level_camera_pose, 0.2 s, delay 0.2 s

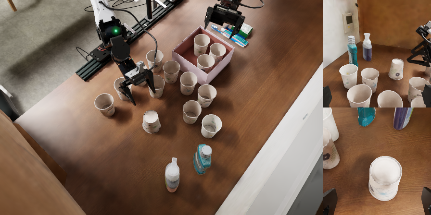R -63 735 422, 47 58 -66, -80 -3 -59, 81. L 202 626 629, -43 3 -90, -90 -4 43, 91. Camera 871, 0 89 46, 100 0 0
R484684356547558434420497441081 L550656407457503410410496543091

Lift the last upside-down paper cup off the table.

R482687353546559434418499442080 L548655404455501411411497545092
